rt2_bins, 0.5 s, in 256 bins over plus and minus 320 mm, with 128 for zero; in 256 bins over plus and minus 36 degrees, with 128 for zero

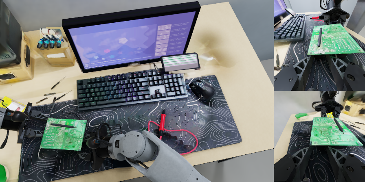R 283 153 21, 26 80 -54, 95 -31 0, 41. L 379 250 21, -18 -81 -56, -98 21 0, 40. Camera 101 -23 806, 42 -8 -90, -19 -98 0

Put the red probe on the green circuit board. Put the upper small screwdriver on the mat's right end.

0 120 96 154 103 136 127 124 148 141 148 168 123 179 176
